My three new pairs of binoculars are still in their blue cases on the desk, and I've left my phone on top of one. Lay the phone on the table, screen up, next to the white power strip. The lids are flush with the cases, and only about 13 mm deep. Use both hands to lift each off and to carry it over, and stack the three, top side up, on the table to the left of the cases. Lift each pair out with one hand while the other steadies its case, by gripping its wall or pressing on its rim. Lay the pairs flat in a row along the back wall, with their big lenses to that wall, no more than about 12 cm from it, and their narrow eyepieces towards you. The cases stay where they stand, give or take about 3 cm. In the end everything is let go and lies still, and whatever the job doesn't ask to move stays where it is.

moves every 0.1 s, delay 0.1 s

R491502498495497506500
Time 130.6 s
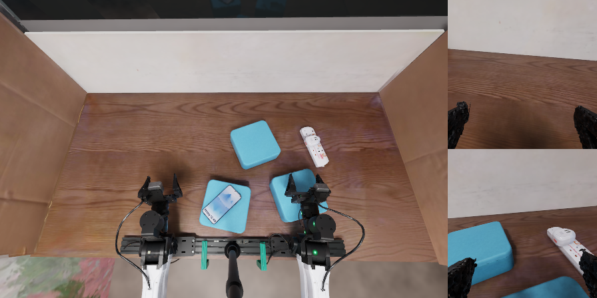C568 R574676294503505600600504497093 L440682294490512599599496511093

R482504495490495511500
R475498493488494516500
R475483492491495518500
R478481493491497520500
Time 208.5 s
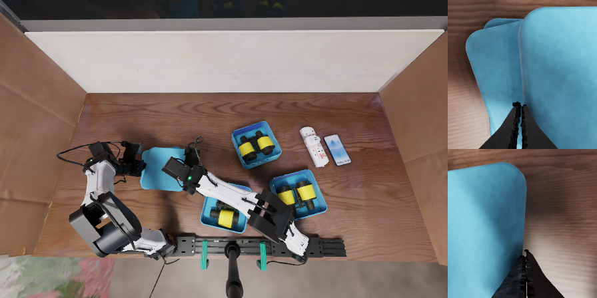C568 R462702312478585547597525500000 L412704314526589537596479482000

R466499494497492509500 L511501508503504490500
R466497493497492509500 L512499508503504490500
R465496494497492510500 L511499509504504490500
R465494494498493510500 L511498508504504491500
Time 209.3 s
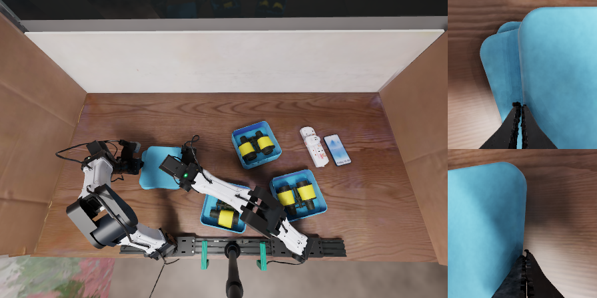C568 R458705315478585547597525500000 L408707317527589537596479482000

R471492489497492509500 L517496504503504490500
R471491489497493509500 L517495504503504490500
R471491489497493509500 L517496504503504490500
R471492489497493509500 L517495504503504490500
R472492489497493509500 L518496504503504490500
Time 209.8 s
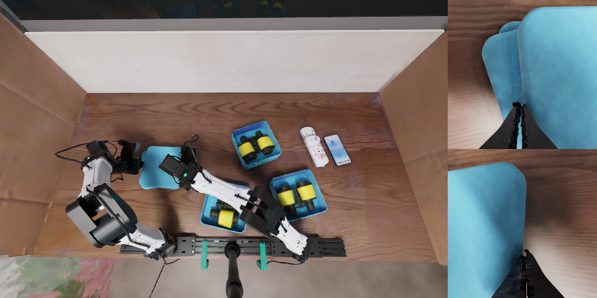C568 R457705315477585547597526500000 L407707317527589537596479482000

R472493489497493509500 L518496504503504490500
R467498490497492509500 L514500507503504490500
R462502492497492510500 L509504510503504490500
R460507492497492510500 L507507511503504490500
R461507491497492510500 L508508510503504491500
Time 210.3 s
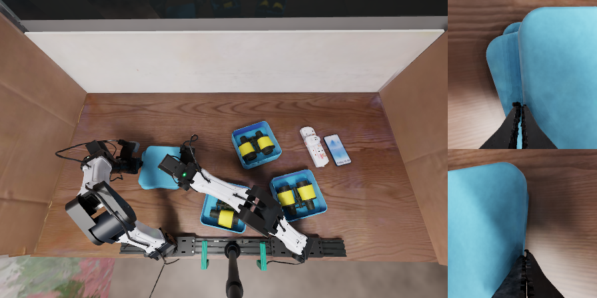C568 R456707316477585547597526500000 L406709318527589537596478482000

R465502489497492509500 L512503508503504491500
R466500489497492509500 L514502507503504491500
R467498489498492510500 L514503506503504491500
R467498488498492510500 L514504505502504490500
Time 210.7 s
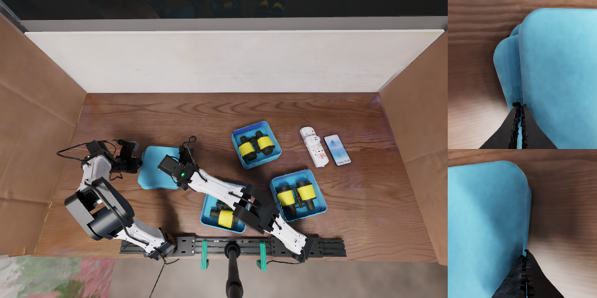C568 R454712317477585547597526500000 L404712319527589537596479482000

R469499487498492509500 L516504503502504490500
R471503486497492508500 L519504503502504490500
R472503486497492508500 L520502503502504490500
R473504485497492508500 L521505501501504489500
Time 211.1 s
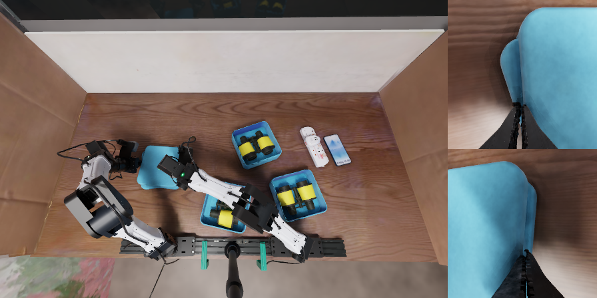C568 R453712317475584548596528501000 L403713320526589538596480481000

R474505485497492507500 L521507500501504489500
R475505484496492507500 L522506499501504489500
R476506483496492506500 L524505499500504489500
R477505483496492506500 L524504498500504488500
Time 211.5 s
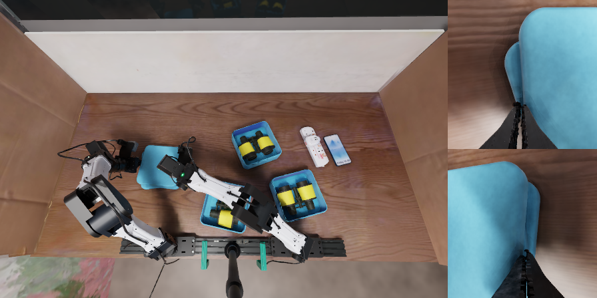C568 R452713318474584548596529501000 L402714321525588539596481481000

R477504483496492506500 L524504498500504488500
R477504483496492506500 L524504498500504489500
R477504483496492506500 L525504498500504489500
R477504483496492506500 L524504498500504488500
R477504483496492506500 L525504498500504488500
R485505486496494504500 L517503498500503491500
R494506490496495502500 L510503498500502493500
R501507494496496500500 L503502498500501495500
R509507497497497498500 L496502498500500498500
R514503498498498499500 L489501498
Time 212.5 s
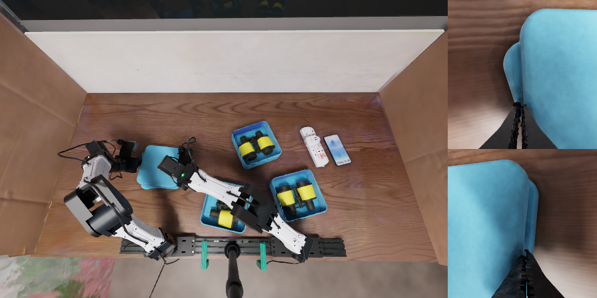C568 R452714317474585547596529501000 L402714321526588539596480481000

R517500496 L484500499
R517486497 L480492500
R514473500 L478485501
R508454500501497502500 L484464501
